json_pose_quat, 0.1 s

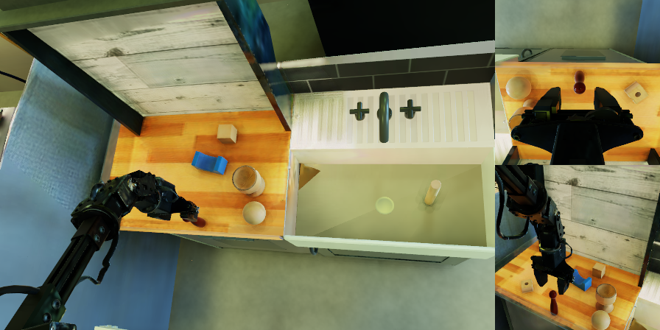R 251 94 190, 1 -1 -100, -6 100 -2, 40. Camera 162 -243 792, 27 34 -90, 14 -94 -31
{"arm": {"position": [0.251, 0.094, 0.190], "rotation": [0.003, -0.029, 1.000, -0.008], "gripper": 0.040}}

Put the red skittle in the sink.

{"arm": {"position": [0.251, 0.094, 0.186], "rotation": [0.001, -0.029, 1.000, -0.009]}}
